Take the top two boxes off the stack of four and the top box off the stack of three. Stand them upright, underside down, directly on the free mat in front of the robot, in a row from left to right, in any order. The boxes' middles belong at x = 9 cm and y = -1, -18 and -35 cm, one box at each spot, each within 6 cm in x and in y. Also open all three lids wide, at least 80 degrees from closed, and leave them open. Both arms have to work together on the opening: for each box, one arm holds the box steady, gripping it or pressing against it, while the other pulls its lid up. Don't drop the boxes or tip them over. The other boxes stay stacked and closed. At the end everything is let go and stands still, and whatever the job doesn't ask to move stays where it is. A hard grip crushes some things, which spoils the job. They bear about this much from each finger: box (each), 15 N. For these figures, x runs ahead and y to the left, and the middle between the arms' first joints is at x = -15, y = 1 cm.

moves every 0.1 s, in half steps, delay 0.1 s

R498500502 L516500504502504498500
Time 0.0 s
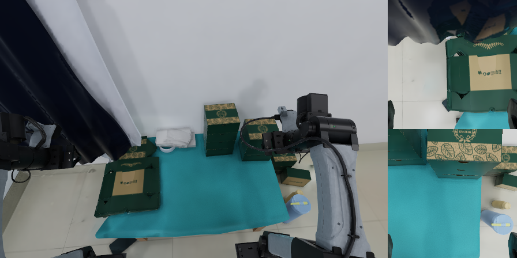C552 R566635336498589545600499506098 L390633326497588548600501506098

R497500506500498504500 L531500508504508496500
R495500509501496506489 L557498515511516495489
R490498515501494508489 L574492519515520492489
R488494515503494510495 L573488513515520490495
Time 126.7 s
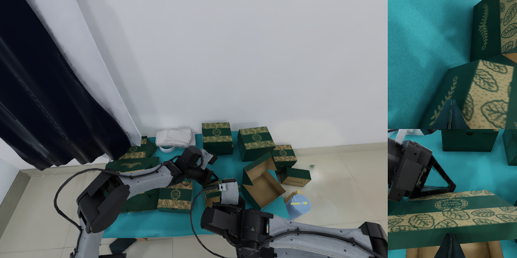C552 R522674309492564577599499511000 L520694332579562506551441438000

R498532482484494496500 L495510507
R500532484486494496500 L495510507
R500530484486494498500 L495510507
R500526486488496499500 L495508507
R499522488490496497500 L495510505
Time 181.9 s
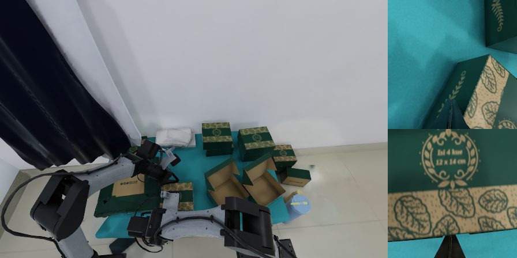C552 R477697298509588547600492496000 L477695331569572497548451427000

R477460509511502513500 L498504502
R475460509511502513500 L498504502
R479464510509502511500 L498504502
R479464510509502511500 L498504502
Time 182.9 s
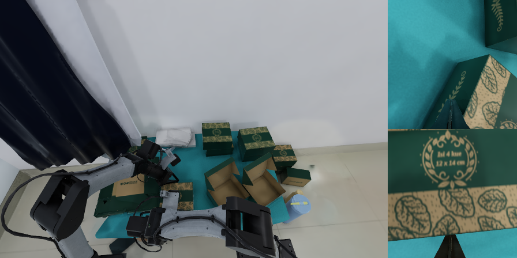C552 R476696298509588547600492496000 L477695331569572497548451427000

R483476508509500509500
R483476508509500509500 L498504502
R483476508509500509500
R483476508509500509500
R483478508509500509500
R483478508509500509500 L498504502
R483478508509500509500 L498504502
R483478508509500509500 L498504502
R483478508509500509500
R483478508509500509500 L498504502
R483478508509500509500 L498506498
R483476508509500509500 L498508496
R483470510511500509500 L499508494
R483466510515500510500 L499508494
R482460512519500510500 L497508494
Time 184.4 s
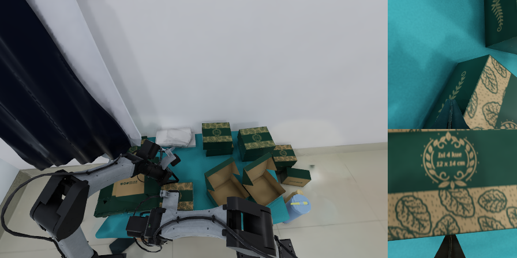C552 R476695298508587548600493496000 L477695331569572497548451427000

R482454514521500509500 L497508494
R484454514519500508500 L499508494
R484456512517502510500 L499510494
R484460512517502510500 L497508494
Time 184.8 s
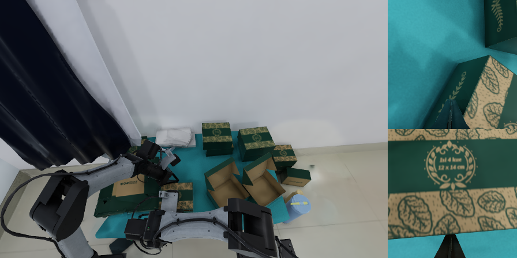C552 R476692299508585553600493496000 L477695331569572497548451427000

R485466510515500510500 L497508494
R485474508511500507500 L497510494
R487480507509500507500 L497510494
R487484507505500507500 L499510494
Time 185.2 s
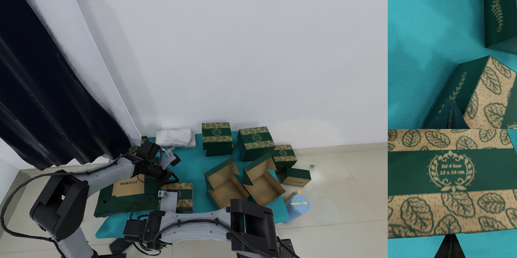C552 R476690300507582556600494496000 L477695331569572497548451427000

R487486505505500507500 L497510494
R487486505505500507500 L497510494
R487486505505500507500 L497510494
R487486505505500507500 L497510494
R487486505505500507500 L497510494
R487486505505500507500 L497510494
R487486505505500507500 L497510494
R487486505505500507500 L497508494
R487486505505500507500 L497510494
R487486505505500507500 L497510494
R489480507509500507500 L497508494
R489472509511500505500 L497510494
R488458515519500506500 L497510494
R489446521528500505500 L497510494
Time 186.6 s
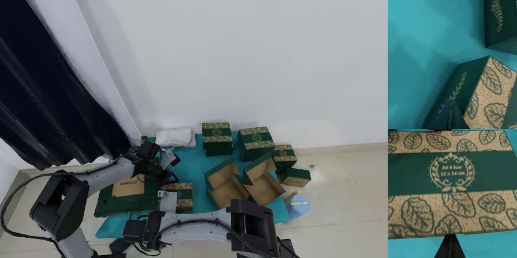C552 R476688300507581558600494496000 L477695331569572497548451427000

R489440529532500506500 L497510494
R490436535534502506500 L497510494
R492446531525502507500 L497510494
R493462525517502506500 L497510492
